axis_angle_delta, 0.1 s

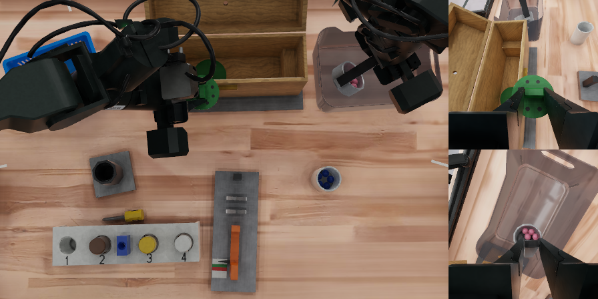R 217 -231 131, 5 -8 -100, -89 -46 -1, 16. L 164 40 145, 13 -67 -73, -99 -8 -10, 22. Camera 2 1 858, 11 0 -99, 0 -100 0

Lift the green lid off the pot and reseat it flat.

right position: 0.0 0.0 -0.4; rotation: -0.03 0.41 -0.91 2.2; gripper: 0.0
left position: 0.0 0.0 0.0; gripper: 0.0
